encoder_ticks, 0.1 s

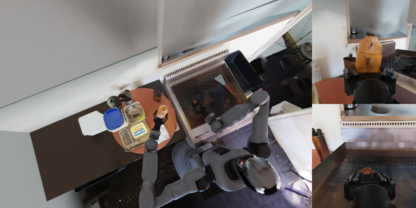R joints -148 -61 78 130 99 32 83, 494 -76 12, 91 7 -41, 7 -100 0, 30. L joints 63 7 -2 -114 -83 -13 15, 526 225 121, 74 -66 -17, -66 -75 0, 75. Camera 321 371 1345, 21 -9 -97, -40 -92 0
370,1353,2941,3532,3180,2415,2990,30,2764,2124,2029,748,1104,1895,2221,75

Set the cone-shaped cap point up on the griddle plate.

405,1371,2959,3555,3215,2387,2982,0,2764,2126,2028,747,1103,1896,2221,35
